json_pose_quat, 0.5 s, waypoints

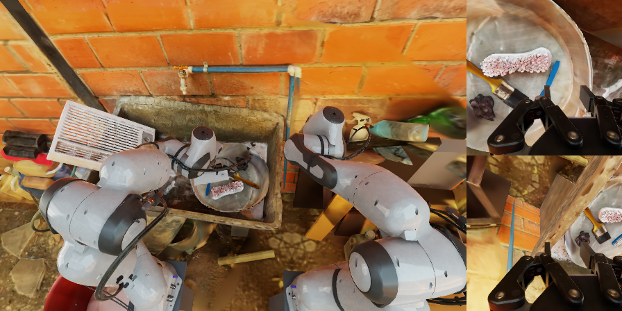R 489 -206 276, 19 14 -97, -44 90 5, 50. L 409 156 153, 1 4 -100, -30 95 3, 50. Camera -109 21 1187, 53 2 -85, 7 -100 2
{"right": {"position": [0.489, -0.206, 0.276], "rotation": [0.107, -0.220, 0.968, 0.048], "gripper": 0.050}, "left": {"position": [0.409, 0.156, 0.153], "rotation": [0.008, -0.151, 0.988, 0.018], "gripper": 0.050}}

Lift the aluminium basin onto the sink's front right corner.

{"right": {"position": [0.541, -0.158, 0.238], "rotation": [0.068, -0.292, 0.952, 0.058]}, "left": {"position": [0.372, 0.162, 0.162], "rotation": [-0.009, -0.265, 0.964, 0.030]}}
